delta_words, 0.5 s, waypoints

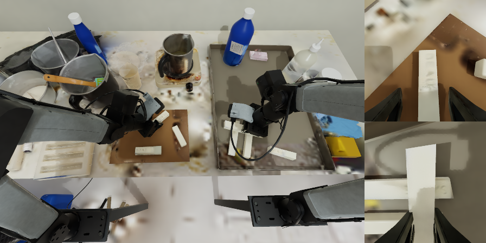R 233 552 232, -18 98 7, 27 -2 96, 25. L -102 574 275, 47 77 44, 69 -1 -72, 56. Camera 599, 0 91 42, 100 0 0

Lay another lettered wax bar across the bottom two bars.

R right 1 down 6 near 6 tipnear 1 open 19 L right 6 down 4 away 5 ccw 1 close 40
